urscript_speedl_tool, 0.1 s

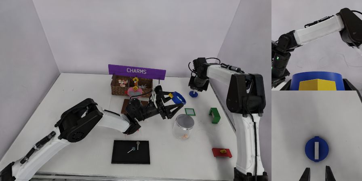R 383 618 714, 18 88 44, 91 1 -40, 20. L 188 470 471, 90 -41 15, 15 -3 -99, 68. Camera 691, 1 67 75, 100 -2 0

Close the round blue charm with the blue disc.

speedl(in_tool([0.000, 0.000, 0.000, 0.00, 0.00, 0.00]), a=5) # right
rq_move(202) # right
speedl(in_tool([0.000, 0.000, 0.000, 0.00, 0.00, 0.00]), a=5) # left
rq_move(104) # left
